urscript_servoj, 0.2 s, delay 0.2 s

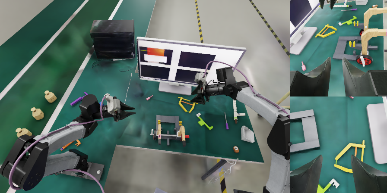R joints 27 123 105 -28 -45 -41, 434 -82 163, 11 85 -52, 99 -10 6, 49. L joints -15 64 22 40 55 14, 259 212 212, 35 -94 -2, -92 -33 -22, 19. Camera -141 80 869, 60 11 -79, 18 -98 0
servoj([0.4712, 2.1455, 1.8271, -0.4959, -0.7873, -0.7086]) # right
rq_move(110) # right
servoj([-0.2553, 1.1126, 0.3862, 0.6919, 0.9596, 0.2516]) # left
rq_move(198) # left

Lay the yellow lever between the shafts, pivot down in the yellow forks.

servoj([0.4158, 2.2767, 1.8558, -0.3794, -0.7969, -0.6649]) # right
rq_move(111) # right
rq_move(200) # left
